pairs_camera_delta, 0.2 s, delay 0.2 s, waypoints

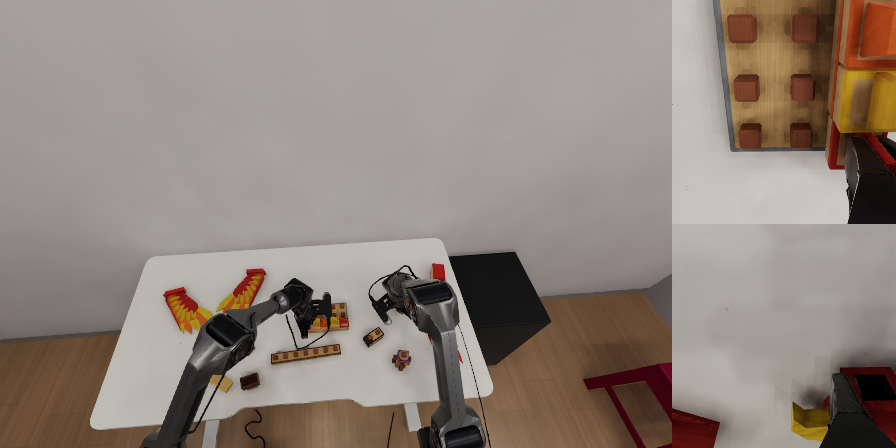R 225 291 1122, 24 51 83, -50 -66 56, 27. L -98 327 1052, 1 63 77, 8 77 -63, 5. Camera 1073, -1 -63 -77

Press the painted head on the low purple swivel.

R: position x=+0 y=-1 z=-2 rotation rx=+0.1 ry=+0.1 rz=-0.2 grip=-27 | L: position x=-2 y=+11 z=+7 rotation rx=-0.7 ry=-0.4 rz=+0.2 grip=-5
